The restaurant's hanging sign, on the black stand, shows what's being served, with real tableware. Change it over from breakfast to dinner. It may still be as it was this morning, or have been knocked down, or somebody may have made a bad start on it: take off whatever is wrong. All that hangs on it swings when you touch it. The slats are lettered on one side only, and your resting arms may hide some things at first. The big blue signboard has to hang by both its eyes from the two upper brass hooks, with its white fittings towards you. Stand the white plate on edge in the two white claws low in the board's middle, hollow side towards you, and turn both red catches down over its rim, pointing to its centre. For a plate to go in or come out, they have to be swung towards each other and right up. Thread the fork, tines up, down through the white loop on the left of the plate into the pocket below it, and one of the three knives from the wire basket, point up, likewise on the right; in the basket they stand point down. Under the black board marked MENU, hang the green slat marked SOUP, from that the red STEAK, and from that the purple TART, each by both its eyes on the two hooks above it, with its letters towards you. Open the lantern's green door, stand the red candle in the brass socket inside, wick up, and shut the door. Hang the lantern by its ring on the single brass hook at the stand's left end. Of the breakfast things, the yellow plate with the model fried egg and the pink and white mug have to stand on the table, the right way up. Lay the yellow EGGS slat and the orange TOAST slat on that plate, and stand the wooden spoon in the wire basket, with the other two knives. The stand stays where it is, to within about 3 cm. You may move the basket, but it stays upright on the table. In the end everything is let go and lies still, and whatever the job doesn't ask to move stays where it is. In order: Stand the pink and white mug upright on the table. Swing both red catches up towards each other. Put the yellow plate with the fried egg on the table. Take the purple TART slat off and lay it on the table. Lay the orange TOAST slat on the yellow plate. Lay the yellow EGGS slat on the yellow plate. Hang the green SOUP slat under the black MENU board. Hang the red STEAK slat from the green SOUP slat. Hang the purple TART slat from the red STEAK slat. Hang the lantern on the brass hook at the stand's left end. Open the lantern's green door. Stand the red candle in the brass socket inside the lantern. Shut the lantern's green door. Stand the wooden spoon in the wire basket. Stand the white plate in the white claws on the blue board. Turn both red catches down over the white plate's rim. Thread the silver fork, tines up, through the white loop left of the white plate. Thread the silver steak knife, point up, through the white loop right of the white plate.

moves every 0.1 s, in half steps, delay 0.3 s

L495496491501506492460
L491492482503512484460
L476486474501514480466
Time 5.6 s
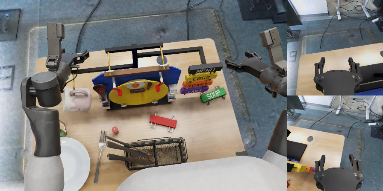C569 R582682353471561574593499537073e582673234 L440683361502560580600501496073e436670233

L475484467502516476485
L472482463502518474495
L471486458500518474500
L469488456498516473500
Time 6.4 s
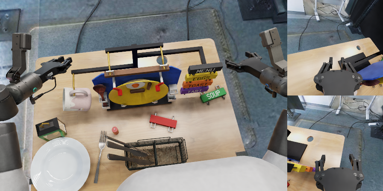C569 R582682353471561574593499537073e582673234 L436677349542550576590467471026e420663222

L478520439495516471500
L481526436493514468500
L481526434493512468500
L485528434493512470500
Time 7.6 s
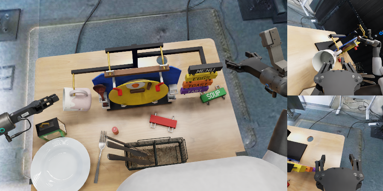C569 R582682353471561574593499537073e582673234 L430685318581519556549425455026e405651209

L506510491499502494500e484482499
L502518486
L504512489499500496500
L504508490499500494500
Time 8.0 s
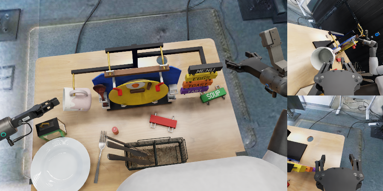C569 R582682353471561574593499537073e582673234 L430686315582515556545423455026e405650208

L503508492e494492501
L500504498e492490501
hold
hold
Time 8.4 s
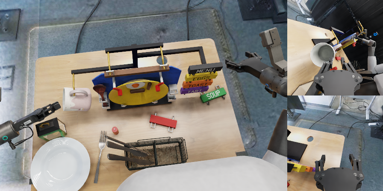C569 R582682353471561574593499537073e582673234 L431689313583513555542421456026e404649208

hold
L510506510503502496500
L519510518504504490500
L518508513503502492500
L514506513
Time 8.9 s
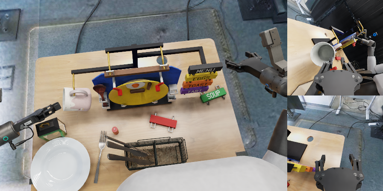C569 R582682353471561574593499537073e582673234 L431689313583512555541421455026e403649209

L516504511500500498500e494494511
L518504511e492492513
L511506506500502500500
L509502506
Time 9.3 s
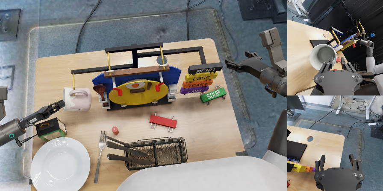C569 R582682353471561574593499537073e582673234 L434690316584508554538420453026e405651212

L513500508
L515502509
L515500507e493494507
L510500504500500498474e491492505
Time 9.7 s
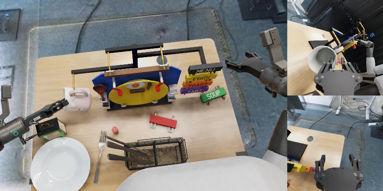C569 R582682353471561574593499537073e582673234 L437691318584507554537420453026e404650214

L506500499500502500474
L502500500500502500486
L500498500500500500495
L500498500500500500495
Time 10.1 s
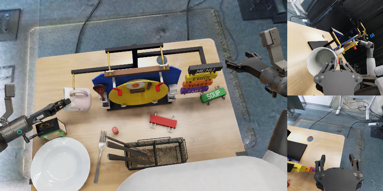C569 R582682353471561574593499537073e582673234 L439692318584507554536420453005e404650215

L500498500500500500495
hold
hold
hold
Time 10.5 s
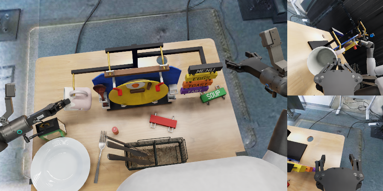C569 R582682353471561574593499537073e582673234 L439692318584507554537420453005e403650215

hold
L501494496
L501488492
L502486490
L502488488
L501488484
L501488482e485478483
L502492474e483474479
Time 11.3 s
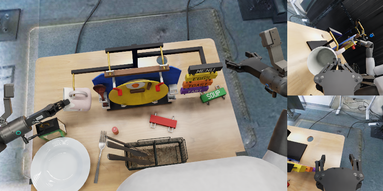C569 R582682353471561574593499537073e582673234 L439689317584507554537420453005e402648212

L506498466
L508502463498502502495
L506504465497502506495
L511510473494508513495
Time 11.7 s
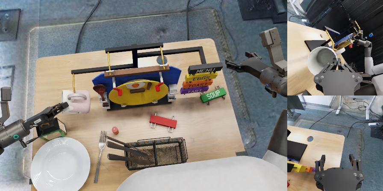C569 R582682353471561574593499537073e582673234 L439687313584507554537420453005e400644209

L515516482491512519495
L520522491489514527495
L523526498489514531495
L518524511494514534495
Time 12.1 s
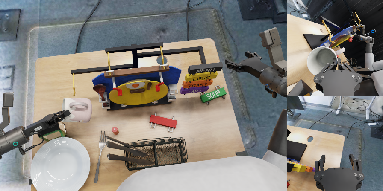C569 R582682353471561574593499537073e582673234 L441690306586517549542421455005e397639206

L515522521496512536495
L507514532500508536495
L499508538504508537495
L487506542504506537495
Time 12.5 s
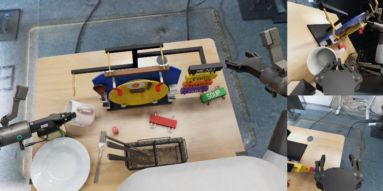C569 R582682353471561574593499537073e582673234 L444696308582542539557430456005e394636209

L478502545504502537495
L468502547504498537495
L459500548506498536495
L453504549506496536495
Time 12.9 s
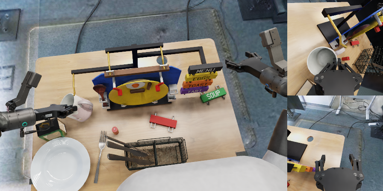C569 R582682353471561574593499537073e582673234 L442699315570561537571447453005e393635213

L451506548504494535495
L474502532503496521495
L477502528503496517495
L467512529502496523495
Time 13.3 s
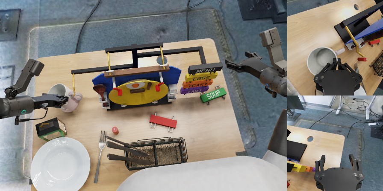C569 R582682353471561574593499537073e582673234 L431701324550577541584470455005e393635218

L469508529503496521495
L474506524501496516495
L479508519502496514495
L483506517502496511495
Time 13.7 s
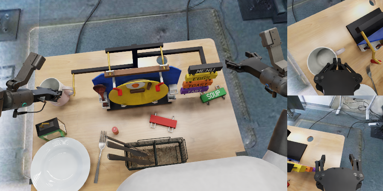C569 R582682353471561574593499537073e582673234 L424703331534583544589486457005e394636222

L488506512501498508495
L488504510501498506495
L490504510501498506495
L488504510501498508495e496492510
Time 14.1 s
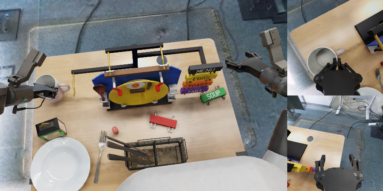C569 R582682353471561574593499537073e582673234 L420704333526585545591494459005e395637225

L490504510501498508495e496492511
L488504508501498506495
L495502505
hold
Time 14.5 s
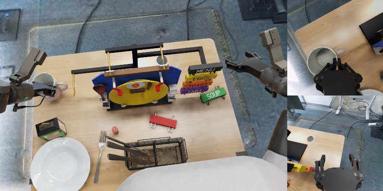C569 R582682353471561574593499537073e582673234 L418704335521586546592499461005e395637226

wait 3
L498510500
L498518498498500502495
L498520498
L500514498
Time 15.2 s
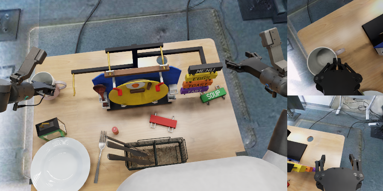C569 R582682353471561574593499537073e582673234 L417705336519587546592501461005e395637227

L500512500500500502495
L500514498
L500516498500498502495
L498512498
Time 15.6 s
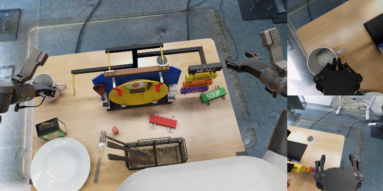C569 R582682353471561574593499537073e582673234 L416708336518587545592502461005e395638227

L502508498
Le495492503
Le495490503
hold
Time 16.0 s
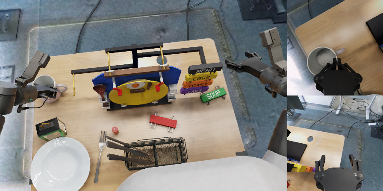C569 R582682353471561574593499537073e582673234 L416711336516588545592502462005e396638227

hold
L498498500500500500517
L498498500500500500517
L500500500500500500514
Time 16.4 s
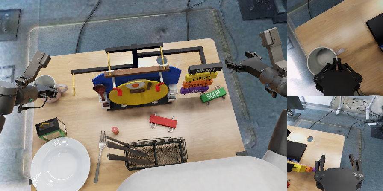C569 R582682353471561574593499537073e582673234 L417711336516588545592502462005e395638228

hold
hold
hold
hold
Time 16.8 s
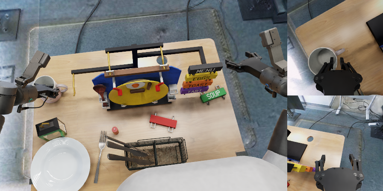C569 R582682353471561574593499537073e582673234 L416711336516588545593503462021e395637228

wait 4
R483512479506496501460 L497482491
R466524460512490502460 L493466483
R460534447511490504460 L493460483502502502478
R463532445513492504460 L499464484504506503478
R462530447513492504471e491484413 L503468484504506503489
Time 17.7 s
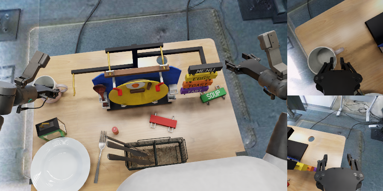C569 R579683351469558575592498539051e580673230 L416709335517588545593502462021e394636227

R458526448511494506488e504478416 L513470486507510505500
R450526447511492504500 L522472490511514508500
R444520450513490506500 L524472490510516510500
R465514468507496505500e512480453 L513484494507510507500
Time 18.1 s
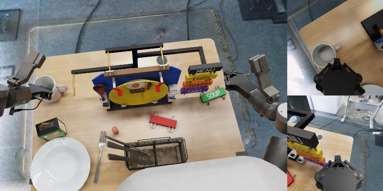C569 R570689340462547579589496545000e573671213 L417701331517586548591506458000e391631222

R461504477507496507500e523480459 L517482495507510507500
R442498474513492506500 L524478492510514510500
R430496470515492509500 L530472493514518511500
R455500478507496507500e521482471 L517484493509512506500
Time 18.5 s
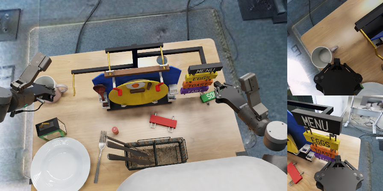C569 R562691333457540581588496548000e572667202 L421697330516584551587512451000e390628220

R456496484507496507500e537484476 L517482493507512505500
R439492479511492508500 L524476492511514508500
R425490477512492512500 L532472491514516511500
R454496484508496510500e522490488 L520484491509512508500
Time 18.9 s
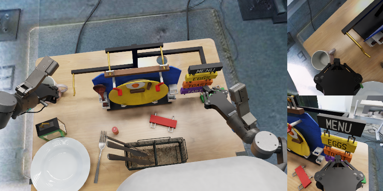C569 R551690329452530583586496551000e573664196 L425693329517581556580521445000e389624217

R454496484509496508500e538490490 L522482490509512506500
R439492477511492508500 L528476491515516509500
R427488475510492512500 L535474488515518509500
R433488478512494514500e516496499 L543474485519520507500
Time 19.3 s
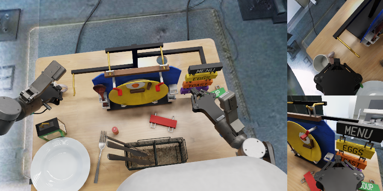C569 R540687326448519583584497554000e576661192 L430688328519577561574530439000e387619215

R431486476512494514500e528498503 L553472487523522508500
R453496480507494507500 L537488486513516504500
R466496486505496505500 L543496487516516501500
R469496489505498505500e521502508 L555496487524520502500
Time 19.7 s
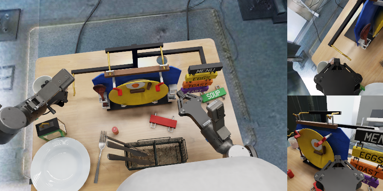C569 R527683322443506582582499557000e578660191 L438682327523569569563543436000e386613213

R477496492e531500509 L571502476525522496500
R489500494 L571506476526520492500
L572512470526520490500
L568512469524520488500
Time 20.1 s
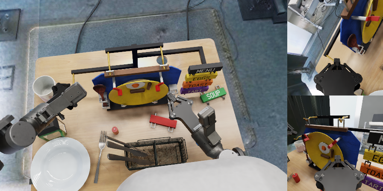C569 R520682319441501581581500559000e581660192 L448679325532557576554555436000e386611212

Re523500508 L536512480511510494500
Re525500510 L529510483511508494500
L538504482518512491500
L536512480514510490500
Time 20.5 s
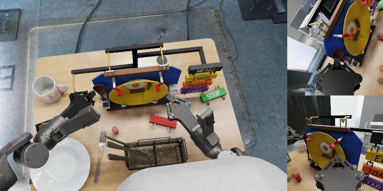C569 R519682319441501581581500559000e584660193 L462680320546540579549563440000e387617211

L527508486511508494500
L522506488509506495500
L518506489507506495500
L516506491505504497500
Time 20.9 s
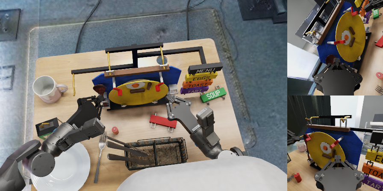C569 R519682319440500580580500560000e586660194 L470680317554527579548567444000e389622210

Re513500506 L509504493504502499500
Re513500506 L509502493505504497500
L509504493505504497500
L511504494504502499500
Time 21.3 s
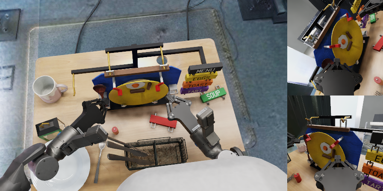C569 R519682319441500580580500559000e586660194 L472680315557522579548569446000e390625209

L511504494504502499500
L507502495
L500504498
hold
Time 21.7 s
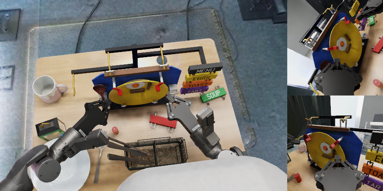C569 R519682319440500580580500560000e588660194 L475680314560518578548570447000e391628209

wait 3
R491500515 L512504512
R480498531 L524508526
R478496531502498500500 L523504530
R481494525 L520502526
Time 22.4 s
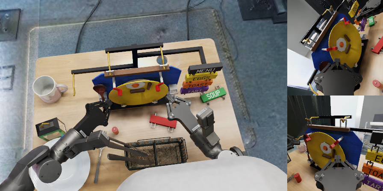C569 R519682319440500580580500560000e588661195 L475681314560518578548570447000e391629209

R485496514 L513498517
R487494506 L510494510
R484494499 L513492506
R482490499e503502505 L520488503
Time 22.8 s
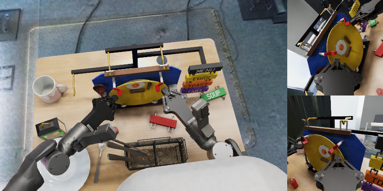C569 R515681325440500580580499560000e586664200 L480682319560518578548570447000e394636210

R476484498e505502505 L526484502
R472480495 L530480503
R474474496 L528474503
R478468498 L524470502
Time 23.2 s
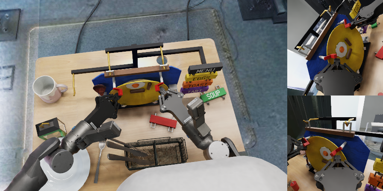C569 R512680325440500580580500560000e585665201 L483681320559518578548570447000e395638211

R484466499 L516464503
R488464498 L511462504
R498464500e513498504 L504460503
R506466501e520498503 L498460502
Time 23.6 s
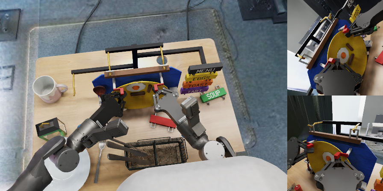C569 R508676324440500580580499560000e585665201 L487677320559518578548570447000e396639212

R514470502 L490462500
R522474504 L484466501
R520484503 L482478501
R516492503 L486486500
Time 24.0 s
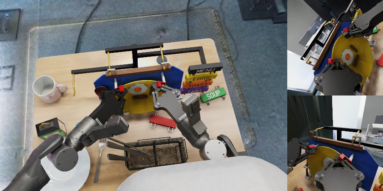C569 R507670324440500580580500560000e586665201 L487672320559519578548569446000e395637212

R506496499 L496490499
R501496496 L500492500
R496496487 L506492491
R495496481 L511492486
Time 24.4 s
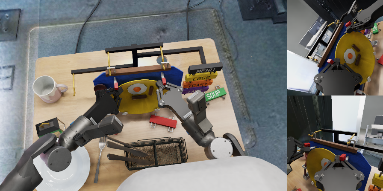C569 R510668325440500580580500560000e588664201 L484669320560519578548570447000e392633211

R495494481 L511494486
R498492486 L504496487
R500492486 L502498486
R500494486 L502498486
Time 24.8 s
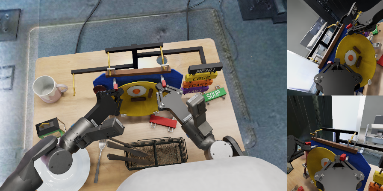C569 R510668322440501580580500560000e588663199 L485668318560518578548570447000e392632211

R500500486 L502498486
R502500488 L502500486
R502498490 L504500489
R501498494 L503498494
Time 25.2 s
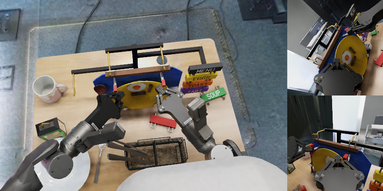C569 R510667319440500580580500560000e589661197 L486668315560518578549570448000e392630210

hold
hold
hold
hold
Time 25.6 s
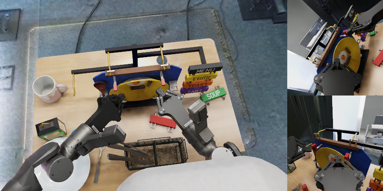C569 R510667318440500580580500560000e589661196 L486668314560518578548570447000e391630210

hold
hold
hold
hold
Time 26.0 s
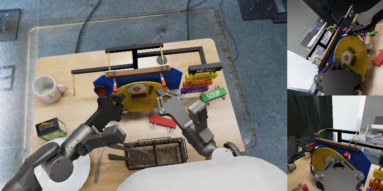C569 R510667318440500580580499560000e589661196 L486668314560518578548570447000e391629210

hold
hold
hold
hold
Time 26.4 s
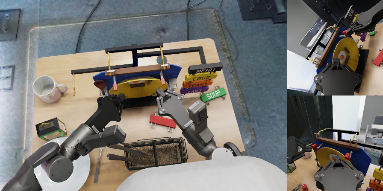C569 R510667318440500580580499560000e589661195 L486668314560518578548570447000e391629210

hold
hold
hold
hold
